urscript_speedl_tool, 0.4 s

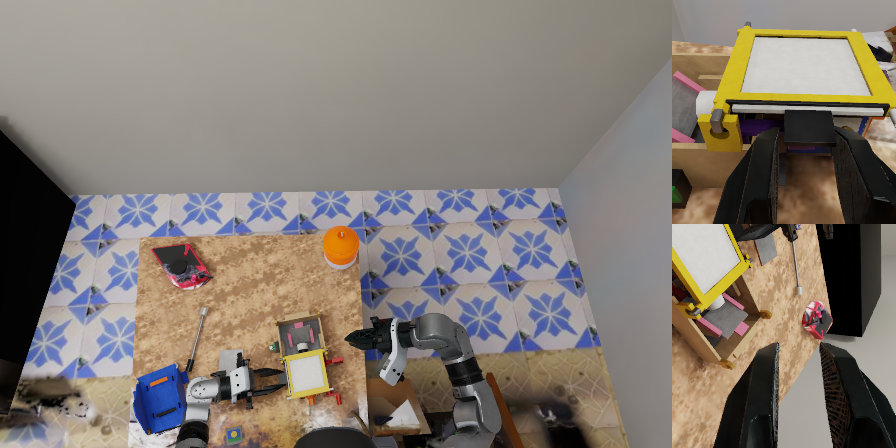R 48 932 197, -87 50 0, -49 -85 21, 18. L -107 1083 144, 95 25 19, 20 -2 -98, 23. Camera 1146, 1 90 44, 100 -2 0

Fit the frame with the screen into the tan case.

speedl(in_tool([0.000, 0.000, 0.000, 0.00, 0.00, 0.00]), a=5) # right
rq_move(197) # right
speedl(in_tool([0.002, -0.002, 0.003, 0.00, 0.03, -0.01]), a=5) # left
rq_move(255) # left
